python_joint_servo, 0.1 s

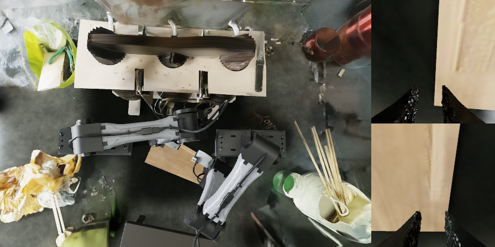R joints 150 203 63 53 -3 89, -102 -174 24, -4 -2 -100, 88 -48 -3, 28. L joints -80 198 68 46 -9 39, 49 56 26, 15 -6 -99, -87 47 -16, 28. Camera -9 -17 1144, 9 -3 -100, 1 -100 3
right.servo_j([2.615, 3.549, 1.091, 0.920, -0.046, 1.548])
right.gripper.move(0.028)
left.servo_j([-1.402, 3.454, 1.180, 0.800, -0.150, 0.682])
left.gripper.move(0.028)

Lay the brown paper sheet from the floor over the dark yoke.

right.servo_j([2.605, 3.562, 1.116, 0.873, -0.018, 1.556])
right.gripper.move(0.030)
left.servo_j([-1.405, 3.470, 1.205, 0.770, -0.117, 0.676])
left.gripper.move(0.029)
